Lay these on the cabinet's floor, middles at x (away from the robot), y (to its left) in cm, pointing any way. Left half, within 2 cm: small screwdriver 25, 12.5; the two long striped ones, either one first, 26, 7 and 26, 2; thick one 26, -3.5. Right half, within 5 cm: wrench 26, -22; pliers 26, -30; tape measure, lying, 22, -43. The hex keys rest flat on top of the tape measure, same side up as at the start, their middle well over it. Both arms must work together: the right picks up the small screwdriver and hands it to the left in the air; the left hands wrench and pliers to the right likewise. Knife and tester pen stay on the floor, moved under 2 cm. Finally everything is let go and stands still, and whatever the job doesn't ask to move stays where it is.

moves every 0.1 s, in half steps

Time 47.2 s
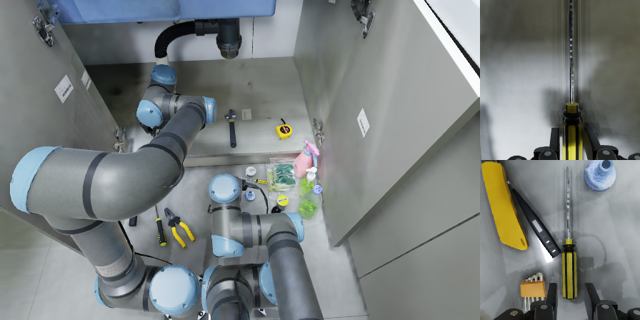C556 R494727341503599513597500476028 L424712418472596498596528507030

L508448501500500500507
L514426467504496500504
L517422435510492499500
L514438395516488497500
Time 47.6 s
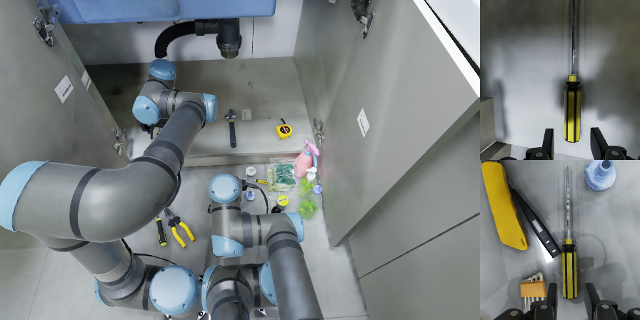C556 R494727341503599513597500476028 L426702410473596500596527511037

L511454378518486495500
L510468366518486495500
L510470368519486493500
R502520502 L508478366519486493500
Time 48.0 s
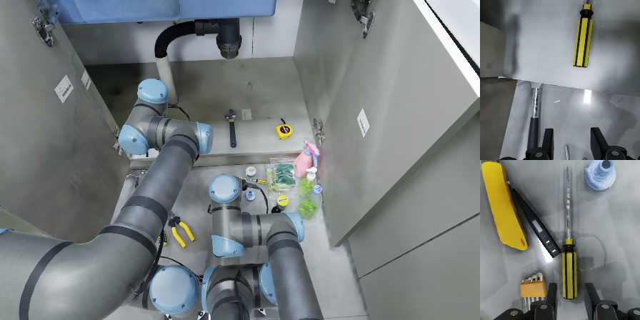C556 R494727341503599513597500476028 L428696386475597508595523522037

R502540502 L506484366519484493500
R504568504 L506490368518484495500
R504580506 L506492370518486495500
R504572506 L504492392514488495500
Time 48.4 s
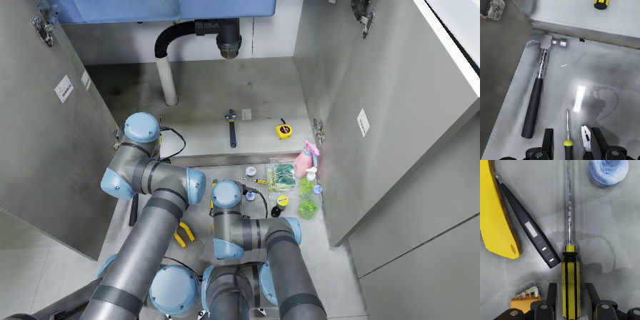C556 R495739342503599513597500476028 L429695363477596516593517533037

R502554502 L502492414510490495500
R502526502 L501494456506494496500
R500512498 L501496482
R500502498500498498472
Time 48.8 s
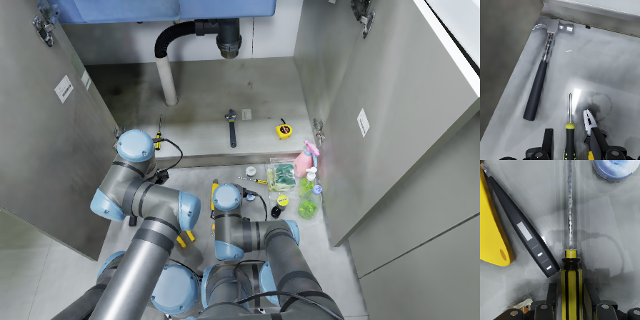C556 R495744343503599513597500476028 L429695355478596518592514537037

R500500498500498498472
R502500500500500498472
R502500498500500500481
R500500500500500500481
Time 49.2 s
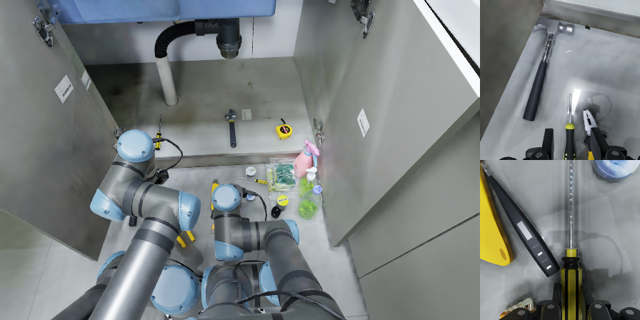C556 R495744343504599513597500476019 L429695355478596518592514537037

R500500498500500500481
hold
hold
R500472500 L503520480491500491500
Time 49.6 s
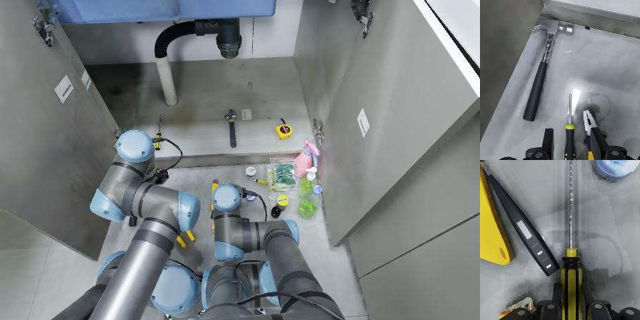C556 R495743342504599513597500476019 L429695354479596518592513537037

R500444500 L507542460483500485500
R497398508500498502490 L515578433470500476500
R497376512 L520598421462500473500
R482362533500496504490 L516618417462498469500
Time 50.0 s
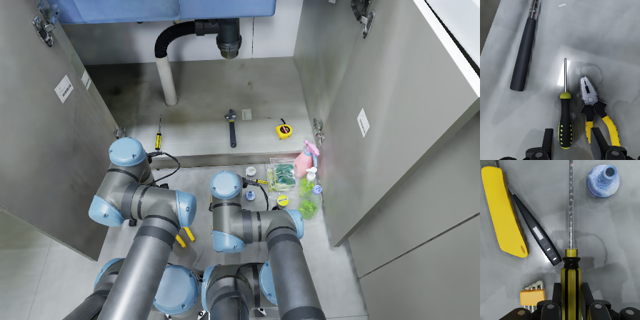C556 R495725344503599513597500477019 L432708343494600501593506535037

R469370546500496504490 L510622425466498469500
R445390568500492504490 L506608450477498480500
R432408579498490502490 L508586473485500491500
R413436594498488498490 L507548490
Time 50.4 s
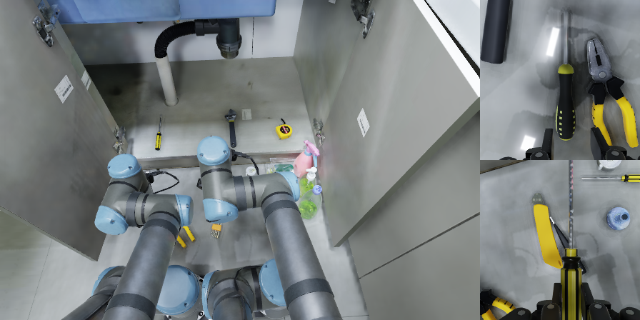C556 R485706357500599512598502482019 L433726335505599488594500535037

R404450599500488496490 L504522494
R398472605502488496490
R398480607502488496490
R402492607500488498490
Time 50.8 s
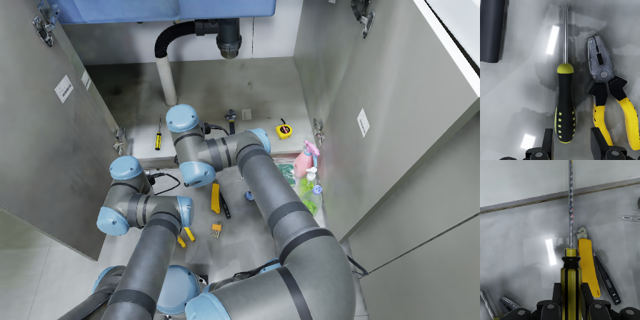C556 R466700376502599513600499490019 L433727334505599487594500535037

R404498609500488498490
R406502611500486502490
R406504611500486502490
R410510610500486502490
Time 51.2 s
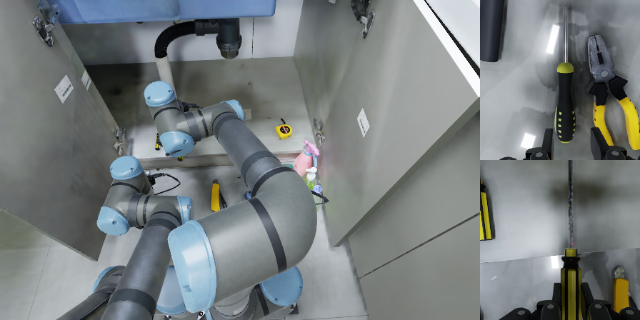C556 R449700396500599513600500499019 L433727334505599487594500535037

R410516610500488500490
R422536603500488500490
R433552595500488500490
R470560558500492500490
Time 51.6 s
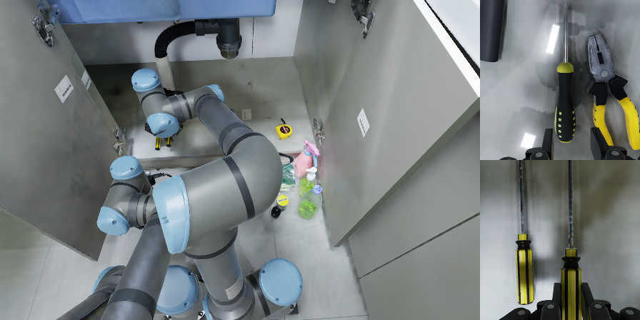C556 R436707414499599513600500506019 L433727334505599487593500535037

R496556526
R512538503
R508526501
R502508500
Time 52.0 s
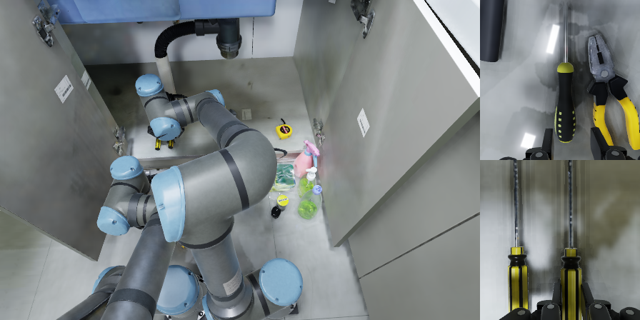C556 R436713416499599513600500507019 L433727334505599487593500535037

R502506500
hold
hold
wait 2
R500500500500500500514 L498518494500506500500
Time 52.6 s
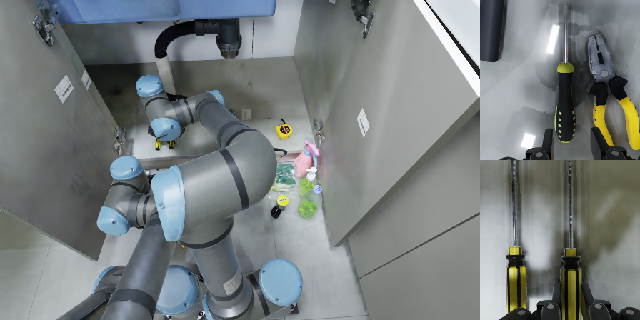C556 R437714416499599513600500507019 L433728334505599487594500535037

R500500500500500500514 L499536488500510502500
R500474498500500500514 L499564484500510502500
R500448496500500500508 L501576484500508502500
R526424478500512502488 L501570488
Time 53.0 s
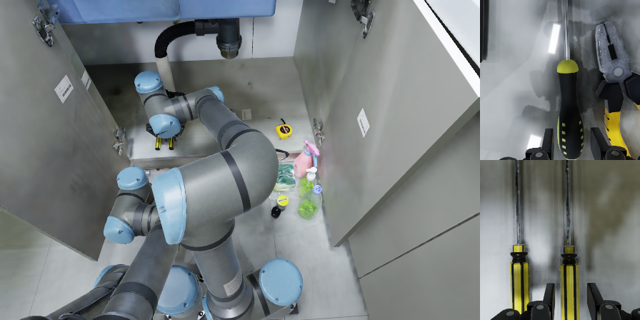C556 R437709415499599513600500506033 L433739331504599486595501530037

R551420464500524506488 L501550492
R588446444497540510488 L500524498
R603474437497548512500 L500510500
R615498430497554512500 L500500502502500500463
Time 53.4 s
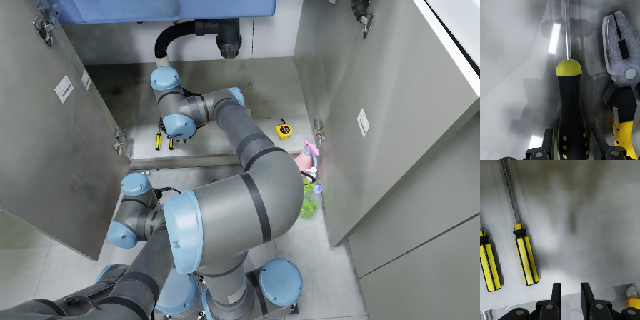C556 R453701406497599512598505482021 L433743330503599486596501529037

R615502432497554510500 L500498502502500500463
R615512434495554510500 L500498502502500500464
R615516434495554510500 L500496504502500500472
R613524434495552512500 L500498504502500500472
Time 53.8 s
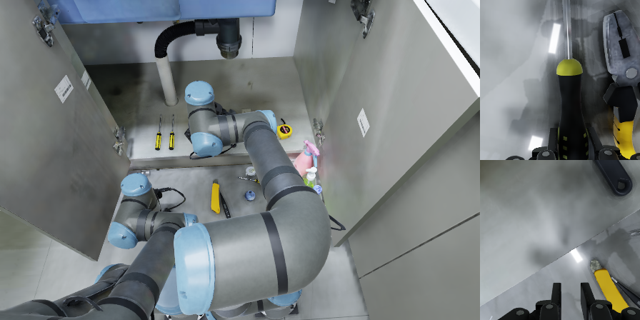C556 R471703395495599510588510453021 L433744330503599486596501529028

R613528436497552512500 L500498504500500500472
R605544442495548510500
R596556445495546508500
R565564463496530506500
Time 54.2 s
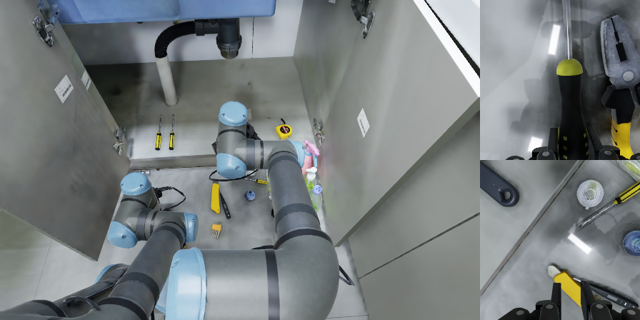C556 R491710384491599509568513428021 L433743331503599487596501529028

R540562477500518504500
R513538493
R504516496
hold
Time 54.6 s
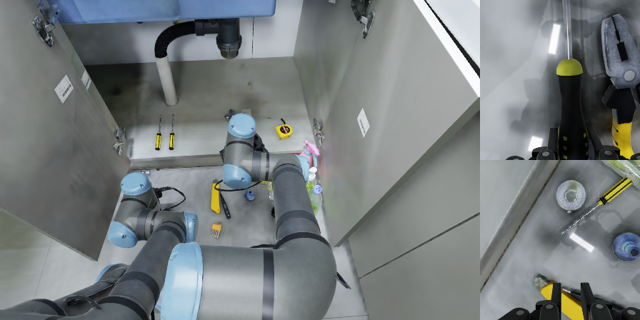C556 R496718381491599510562514423021 L433743331503599486596501529029

hold
L500472498
L500446498
L501400510
L503380516
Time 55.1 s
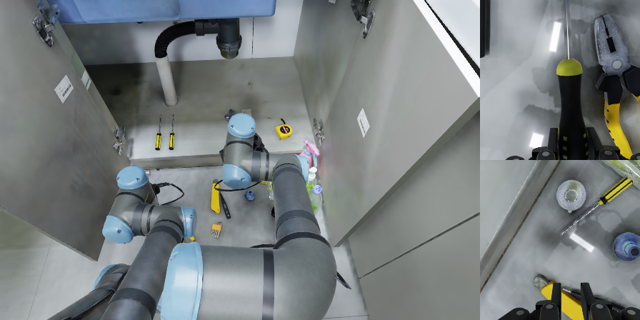C556 R496718381491599510562514423021 L433732331503599485596501529029

L507366539504502500490
L512372555
L520390588504506502490
L522408604502508502490
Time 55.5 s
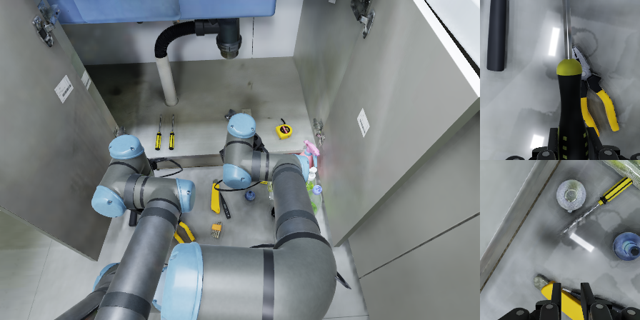C556 R496718381491599510562514423021 L436710342502599487596501527029

L527436622500510504490
L526450630498510504490
L528472638498510504490
L526480642498510502490
